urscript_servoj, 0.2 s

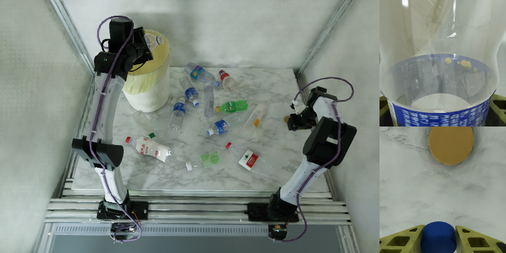R joints -21 117 90 -60 -1 -27, 367 -457 50, 5 0 -100, 7 -100 1, 27. L joints -9 109 133 -50 3 -110, 517 203 403, 87 -21 -46, 50 27 83, 53. Camera -119 47 953, 48 -1 -88, 1 -100 1
servoj([-0.3597, 2.0417, 1.5743, -1.0517, -0.0190, -0.4702]) # right
rq_move(181) # right
servoj([-0.1557, 1.9091, 2.3145, -0.8705, 0.0487, -1.9261]) # left
rq_move(110) # left

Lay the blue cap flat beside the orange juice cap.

servoj([-0.3754, 2.0799, 1.5052, -1.0147, -0.0073, -0.4434]) # right
rq_move(255) # right
servoj([-0.0772, 2.0227, 2.3829, -0.7701, 0.0088, -1.9590]) # left
rq_move(221) # left
